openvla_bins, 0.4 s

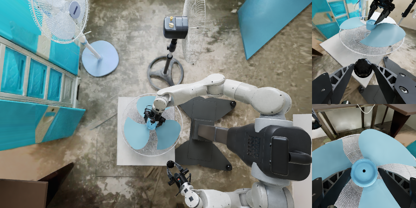R -28 136 1109, -25 67 70, -92 -39 4, 74. L 102 409 1062, -40 -48 78, 81 -59 5, 47. Camera 1231, 0 -9 -100

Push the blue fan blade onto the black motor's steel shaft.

128 116 108 114 128 140 174 128 128 128 128 128 128 85
